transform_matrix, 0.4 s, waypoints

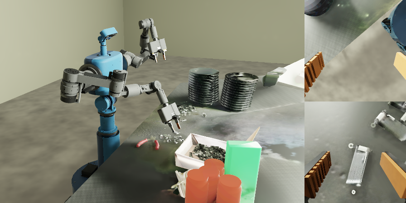R 514 -70 29, 49 -17 -85, -37 -93 -3, 51. L 219 493 324, 26 0 -96, -64 -75 -17, 68. Camera 944 -1675 810, -32 88 -34, 94 34 0
right matrix: 0.787 -0.372 0.493 0.514 -0.335 -0.928 -0.166 -0.070 0.519 -0.034 -0.854 0.029; gripper: 0.051
left matrix: 0.726 -0.635 0.264 0.219 -0.658 -0.753 -0.003 0.493 0.201 -0.172 -0.964 0.324; gripper: 0.068

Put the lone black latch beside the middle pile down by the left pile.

right matrix: 0.782 -0.384 0.491 0.513 -0.345 -0.923 -0.172 -0.072 0.519 -0.035 -0.854 0.025; gripper: 0.043
left matrix: 0.726 -0.635 0.264 0.219 -0.657 -0.753 -0.004 0.493 0.202 -0.171 -0.964 0.324
